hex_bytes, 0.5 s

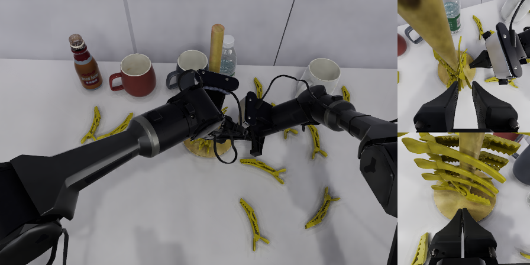R 95 672 413, -72 69 9, 9 -3 100, 0. L 43 569 366, 17 88 45, 94 -1 -34, 24. Camera 695, 2 85 53, 100 -2 0

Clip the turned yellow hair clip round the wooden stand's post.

8038008037F08027F1FFF7E68077F08057FC7F99D5
